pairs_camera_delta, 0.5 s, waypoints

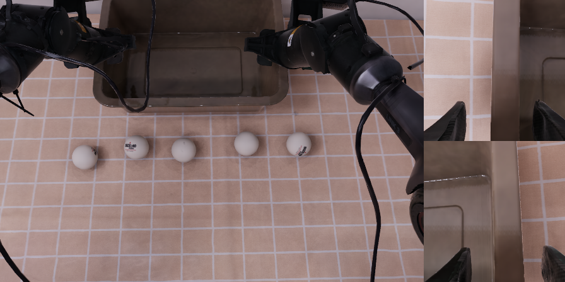R 111 -149 757, -16 -11 98, 98 6 16, 45. L -178 -149 758, 14 -7 99, 99 -8 -14, 45. Camera 709, 0 -40 -92

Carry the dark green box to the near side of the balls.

R: position x=-2 y=-4 z=+2 rotation rx=+1.1 ry=-0.8 rz=+0.2 grip=-33 | L: position x=+2 y=-3 z=-1 rotation rx=+0.9 ry=+0.6 rz=-0.3 grip=-33
